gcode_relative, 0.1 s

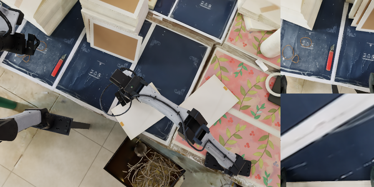R 218 74 14, 8 11 -99, 73 -69 -2, 98. L 269 462 312, 46 0 -89, -1 -100 0, 98. Camera 50 -6 1062, 16 4 -99, 22 -97 0

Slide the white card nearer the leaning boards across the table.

T1 G91 G1 X-3.5 Y-6.5 Z0.0 A-0.5 B0.2 C-1.1 S98.2
T2 G91 G1 X0.0 Y0.0 Z0.0 A0.0 B0.0 C0.0 S98.1
